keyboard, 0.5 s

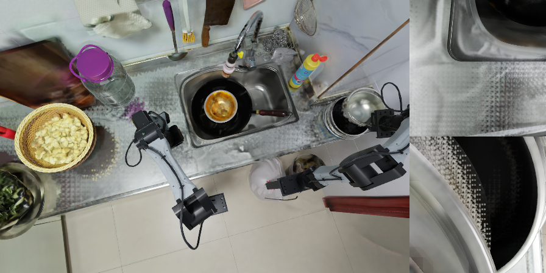R 647 900 268, -5 96 26, 10 27 -96, 8. L -99 893 207, 34 91 25, 83 -42 38, 25. Camera 1085, 0 97 23, 100 0 0

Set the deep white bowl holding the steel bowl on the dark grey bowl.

R> d2 f10 x8
